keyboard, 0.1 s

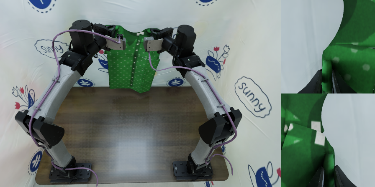R 64 401 602, -60 3 80, 3 -100 5, 11. L -110 382 593, 44 6 89, -3 100 -5, 11. Camera 880, 2 83 56, 100 -3 0

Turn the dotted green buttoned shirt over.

R> x11 L> f1 w1 x11
